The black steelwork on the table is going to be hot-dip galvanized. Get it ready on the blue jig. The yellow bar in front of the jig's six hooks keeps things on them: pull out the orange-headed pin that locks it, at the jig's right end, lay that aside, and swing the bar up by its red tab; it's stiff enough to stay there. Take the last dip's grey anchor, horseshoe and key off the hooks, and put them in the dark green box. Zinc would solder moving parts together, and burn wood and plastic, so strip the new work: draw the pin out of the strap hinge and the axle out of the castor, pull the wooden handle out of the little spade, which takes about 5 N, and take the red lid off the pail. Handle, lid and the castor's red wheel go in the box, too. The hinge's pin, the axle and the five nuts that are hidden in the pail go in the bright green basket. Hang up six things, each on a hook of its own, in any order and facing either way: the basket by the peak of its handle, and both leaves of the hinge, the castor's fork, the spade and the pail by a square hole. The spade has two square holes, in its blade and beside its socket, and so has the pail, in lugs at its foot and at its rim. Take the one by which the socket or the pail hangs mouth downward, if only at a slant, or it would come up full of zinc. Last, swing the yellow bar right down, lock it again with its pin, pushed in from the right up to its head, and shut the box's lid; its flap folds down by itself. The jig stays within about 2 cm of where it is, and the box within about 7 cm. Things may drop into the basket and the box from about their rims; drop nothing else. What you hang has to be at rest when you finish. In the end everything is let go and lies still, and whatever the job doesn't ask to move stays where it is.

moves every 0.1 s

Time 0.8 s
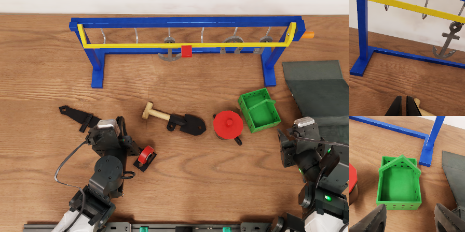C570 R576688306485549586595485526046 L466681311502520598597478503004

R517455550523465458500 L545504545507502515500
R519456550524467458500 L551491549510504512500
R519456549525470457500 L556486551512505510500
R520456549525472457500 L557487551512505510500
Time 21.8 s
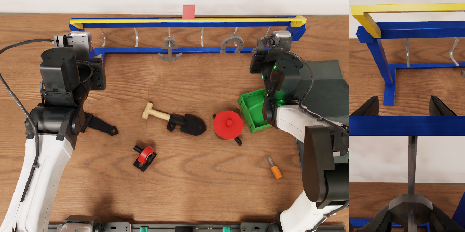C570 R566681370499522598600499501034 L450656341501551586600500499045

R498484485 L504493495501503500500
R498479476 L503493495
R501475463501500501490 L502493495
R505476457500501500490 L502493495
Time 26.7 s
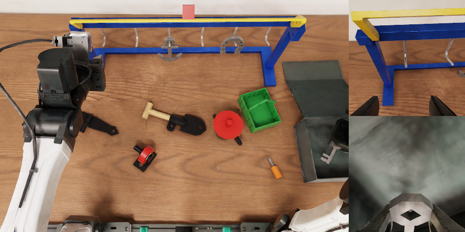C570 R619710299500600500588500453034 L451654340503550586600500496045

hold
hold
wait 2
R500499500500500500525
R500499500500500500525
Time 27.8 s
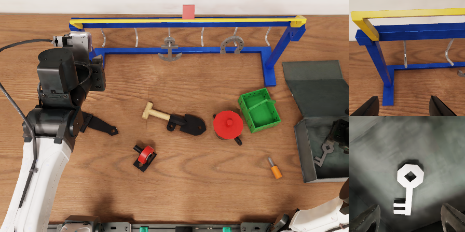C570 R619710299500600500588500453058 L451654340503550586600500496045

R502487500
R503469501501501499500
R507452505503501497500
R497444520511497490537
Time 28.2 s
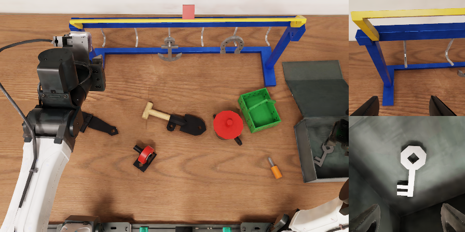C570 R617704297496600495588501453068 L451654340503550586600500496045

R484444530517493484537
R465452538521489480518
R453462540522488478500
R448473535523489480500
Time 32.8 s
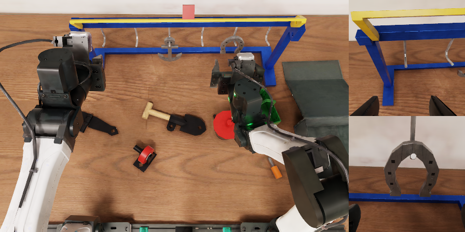C570 R543685356498524597600498503095 L451654340503550586600500496045

R501487507504502502500
R501489506503501502500
R501491505503501502500
R500491505503501502500
R501492510503501502500
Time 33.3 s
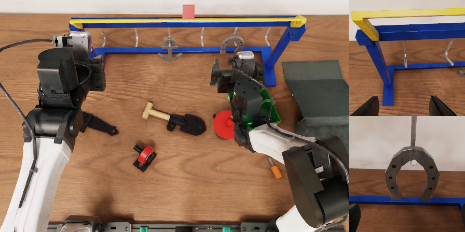C570 R542684357498523597600498503095 L451654340503550586600500496045

R501494514502501502500
R502496524502502502500
R502498531502502502500
R502500532
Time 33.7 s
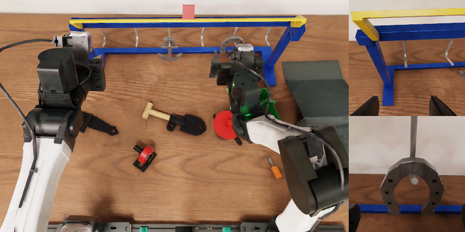C570 R543684364499522598600499502095 L451654340503550586600500496045

R501501529
R501499522
R501498518
R502497511
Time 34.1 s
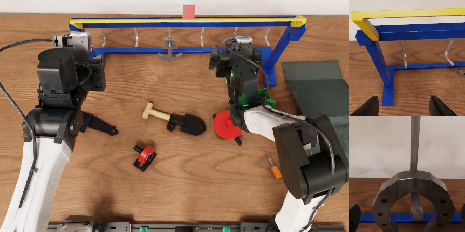C570 R542685370499522598600499502095 L451654340503550586600500496045

R502497507
R502497505501501500460
R502497505501501501460
R502497505501501501460
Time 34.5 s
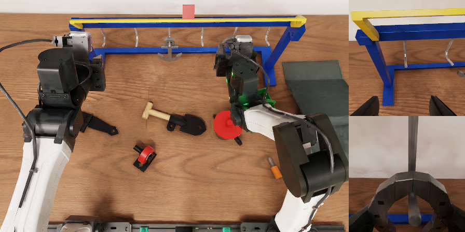C570 R543685370499522598600499501066 L451654340503550586600500496045

R501496505501500501460
R501496505501500501460
R501496505501500501460
R499493500
R498490495
R498485486
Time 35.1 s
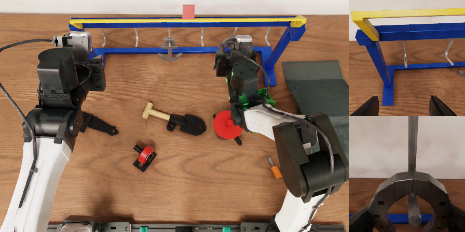C570 R543685370499522598600499502066 L451654340503550586600500496045

R498480477
R501477466
R502476459
R519480456494506497490
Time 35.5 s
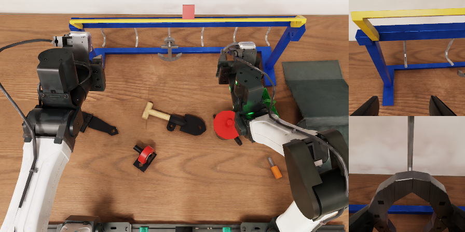C570 R543682362497523597600499503066 L451654340503550586600500496045

R536482456487510494490
R552475459484514494490
R561471461484516494490
R566475463482518496490
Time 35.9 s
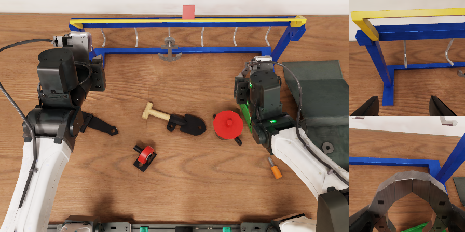C570 R559686342511557581599487496066 L451654340503550586600500496045

R562473468483518498490
R559471472485517501490
R557474473485516503490
R556482472484515507490
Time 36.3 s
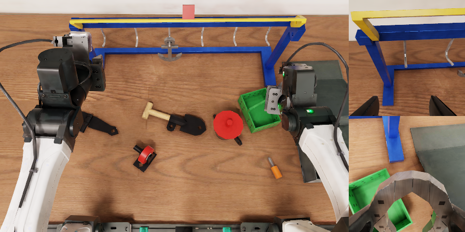C570 R580686328526580555597482481066 L451654340503550586600500496045

R554487471483514508490
R553494472483513511490
R552502473482512512490
R551509472482511514490
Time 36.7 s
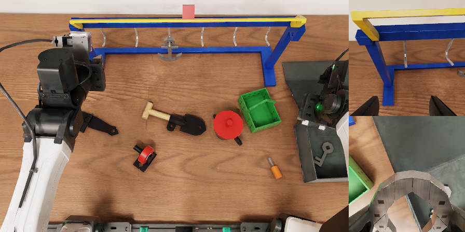C570 R600687314522594525593487466066 L451654340503550586600500496045

R550511472482510516490
R547512474485509516490
R544513477488508516490
R531517486493505512490
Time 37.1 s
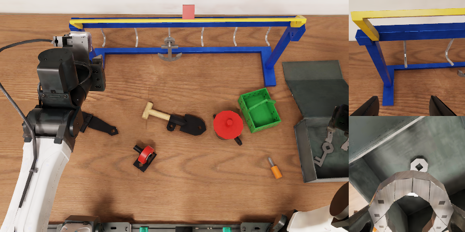C570 R616694303505600502588496453066 L451654340503550586600500496045

R520521493497502508490
R507525500500499504490
R502528504502498501490
R497532499
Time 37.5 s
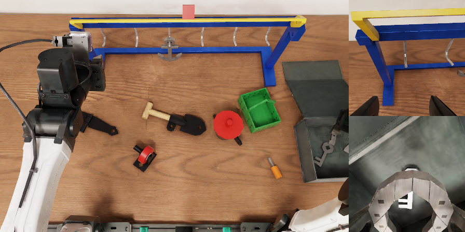C570 R621702303502600502587499451066 L451654340503550586600500496045

R494536494497498502490
R495528495497498502490
R495521495
R496511497
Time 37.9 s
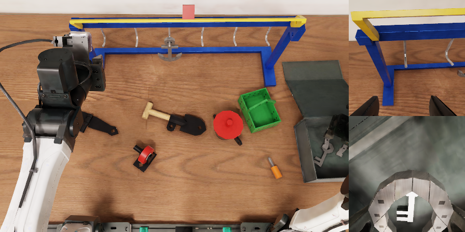C570 R620710303501600501588500452066 L451654340503550586600500496045

R496506497
R496504497
R496504497
R496504497
R496504497
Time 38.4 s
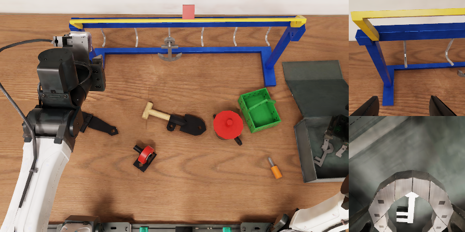C570 R620711302500600500588500452066 L451654340503550586600500496045

R497503498
R498501499
hold
hold
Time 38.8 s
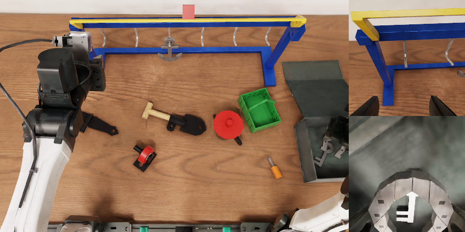C570 R620711302500600500588500452066 L451654340503550586600500496045

R500500500500500500525
R500500500500500500525
R500500500500500500521
hold
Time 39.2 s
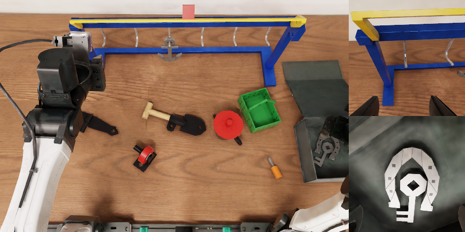C570 R620711302500600500588500452090 L451654340503550586600500496045

hold
hold
R500494500
R500487499
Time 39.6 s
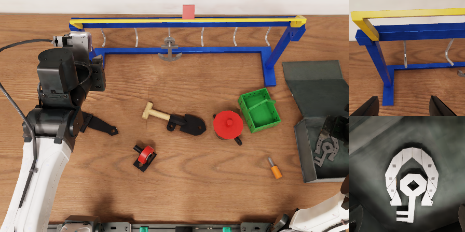C570 R619711301499600499588500452090 L451654340503550586600500496045

R501469499
R504452503502501498500
R491446516508496491460
R476448524512492485460
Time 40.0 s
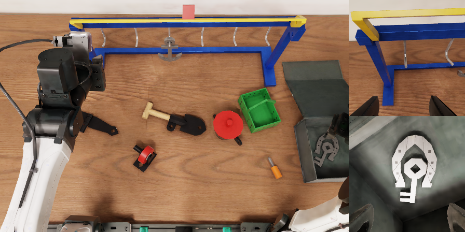C570 R616701302500600500589500455060 L451654340503550586600500496045

R455459526513488481472
R443472523512488479491
R440481520512490479500
R443483519514493480500
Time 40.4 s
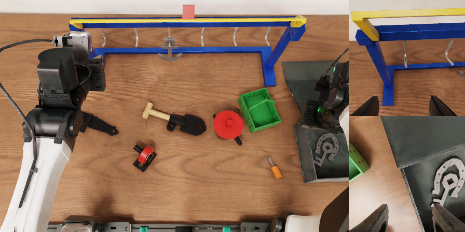C570 R597693311515598515596489473042 L451654340503550586600500496045

R446483519517495481500
R447483519519496482500
R447484519521497484500
R448484520523498486500
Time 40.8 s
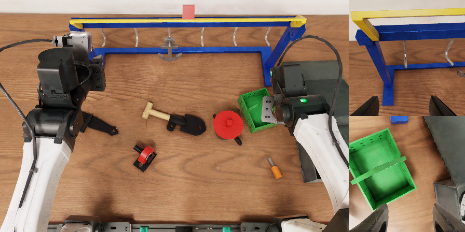C570 R571690321526588540596477487042 L451654340503550586600500496045

R448485521525498488500
R448484521526498490500
R449487521526499493500
R449493522525499494500
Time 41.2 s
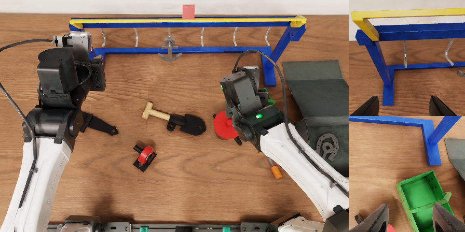C570 R548685331524570567597476491042 L451654340503550586600500496045

R450498521523499496500
R449500520523498498500
R449500520522498500500
R448503519521497501500
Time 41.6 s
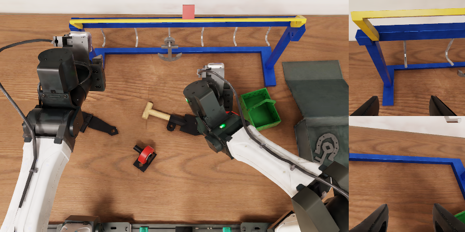C570 R528684339515551585598482493042 L451654340503550586600500496045

R447506519519496503500
R445506520519495505500
R447506520516496506500
R447502521515496508500
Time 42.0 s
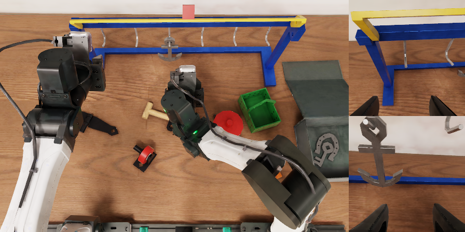C570 R506688347502529596600494500042 L451654340503550586600500496045

R462498525512498507500
R477498528508500504500
R490498525504501502500
R494496521503501501500
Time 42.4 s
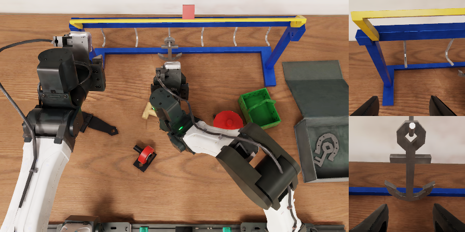C570 R497691354498523597600498503042 L451654340503550586600500496045

R500493516502501502500
R501493512502501502500
R500493509
R500493508
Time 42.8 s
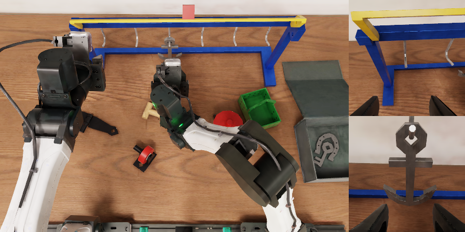C570 R497691355498522597600498503042 L451654340503550586600500496045

R500493508502502502500
R500493507502502501500
R500493507502502501500
R501494507502502501500
R501494507502502502500
R501494507502502502500
R501494507502502502500
R501494507502502502500
R501495507502502502500
